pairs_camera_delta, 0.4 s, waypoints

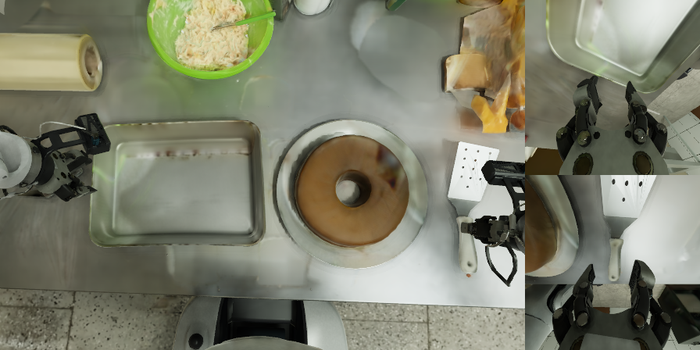R 426 105 723, 0 7 100, 100 7 -1, 65. L -347 8 724, 18 15 97, 50 84 -22, 44. Camera 822, 0 -18 -98

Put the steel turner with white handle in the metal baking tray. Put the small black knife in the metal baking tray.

R: position x=+6 y=+12 z=+20 rotation rx=-1.0 ry=+1.5 rz=+4.1 grip=-1 | L: position x=-95 y=-4 z=+31 rotation rx=-1.2 ry=-4.6 rz=-6.3 grip=-1
